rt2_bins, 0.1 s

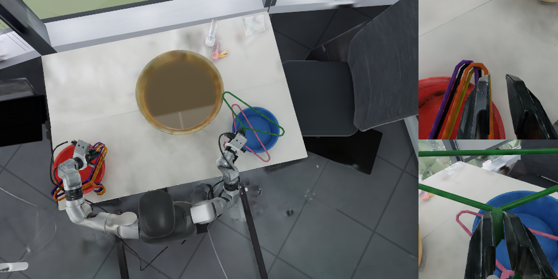R 301 -369 184, 72 -63 -29, -69 -71 -17, 10. L 334 257 178, 47 -45 -76, -57 -81 13, 16. Camera 25 -171 1478, 20 -4 -98, -20 -98 0

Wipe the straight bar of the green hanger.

0 136 136 134 129 123 137 255 128 128 128 128 129 128 204
